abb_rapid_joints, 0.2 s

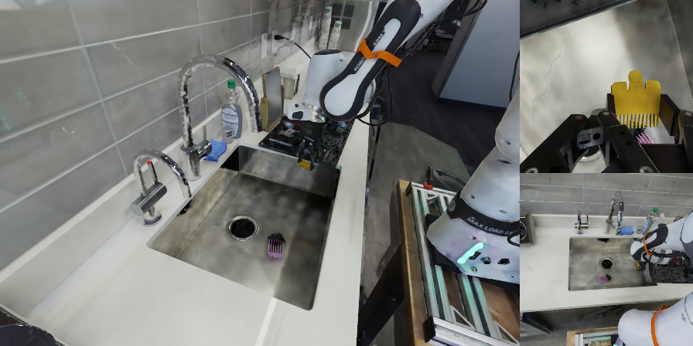R joints -36 12 16 -147 -9 159 -81, 426 -140 213, 0 0 -100, -93 38 0, 46. Camera 337 568 688, 26 -75 -60, -93 -37 5
MoveAbsJ [-35.6,12.3,15.8,-146.6,-8.7,158.8,-80.5], vmax, fine, tool0;
g_MoveTo 45.7;

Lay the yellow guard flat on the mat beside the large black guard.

MoveAbsJ [-36.8,11.8,14.4,-145.6,-6.9,157.4,-78.6], vmax, fine, tool0;
g_MoveTo 5.4;
